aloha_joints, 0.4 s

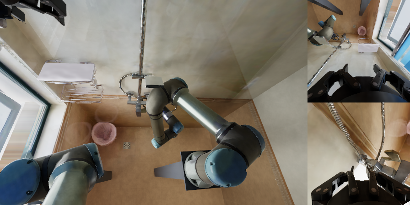R joints -59 -200 -95 102 89 -30, 514 -158 -281, 84 49 -23, -53 67 -51, 44. L joints -75 -53 -112 -77 83 13, 371 230 439, 49 1 -87, -1 100 1, 88. Camera -1 -1 700, 44 -14 -88, -6 -99 13
[-1.309, -0.932, -1.947, -1.340, 1.443, 0.233, 1.00, -1.037, -3.491, -1.663, 1.788, 1.560, -0.532, 0.50]

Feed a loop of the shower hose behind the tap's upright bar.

[-1.309, -0.932, -1.947, -1.340, 1.443, 0.233, 1.00, -1.290, -3.502, -1.879, 1.825, 1.889, -0.553, 0.50]
